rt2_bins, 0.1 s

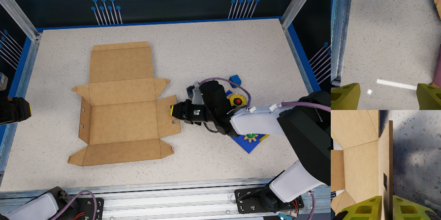R 295 -32 34, 30 77 -56, 2 -59 -80, 9. L 245 416 192, 33 6 -94, 18 -98 0, 57. Camera -1 6 696, 42 -1 -91, -5 -100 -1

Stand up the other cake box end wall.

0 127 127 129 118 128 127 233 128 128 128 128 128 128 99
